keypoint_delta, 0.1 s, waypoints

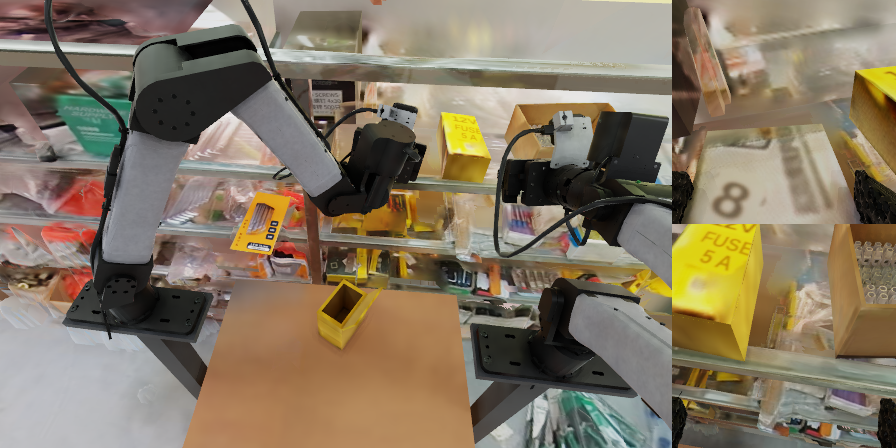R 323 421 473, -4 54 84, 100 0 5, 93. L 107 436 587, 28 19 94, 95 10 -30, 79. Camera 851, 0 76 65, 100 0 0

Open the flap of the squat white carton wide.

R500501500495499500504499501 L508490497471535506492480499
